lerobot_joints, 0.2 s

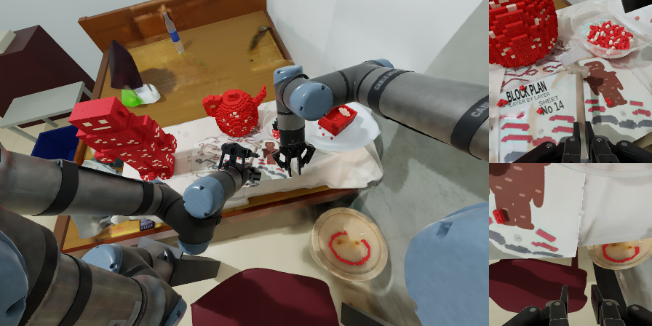R joints 121 -51 78 -87 -87 6, 413 22 44, -45 -20 -87, 41 -91 0, 29. L joints -108 -104 -152 25 99 -11, 394 177 57, 64 -5 -76, -7 -100 1, 10. Camera 121 27 654, 42 25 -88, 27 -95 -14
{"right_j1.pos": 121.0, "right_j2.pos": -51.4, "right_j3.pos": 77.7, "right_j4.pos": -86.6, "right_j5.pos": -86.7, "right_j6.pos": 5.5, "right_grip.pos": 33, "left_j1.pos": -107.6, "left_j2.pos": -103.7, "left_j3.pos": -152.0, "left_j4.pos": 24.9, "left_j5.pos": 98.7, "left_j6.pos": -10.9, "left_grip.pos": 11}

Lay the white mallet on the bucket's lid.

{"right_j1.pos": 119.4, "right_j2.pos": -51.1, "right_j3.pos": 75.4, "right_j4.pos": -85.6, "right_j5.pos": -81.2, "right_j6.pos": 15.4, "right_grip.pos": 34, "left_j1.pos": -105.4, "left_j2.pos": -104.0, "left_j3.pos": -152.6, "left_j4.pos": 26.5, "left_j5.pos": 93.5, "left_j6.pos": -4.6, "left_grip.pos": 0}
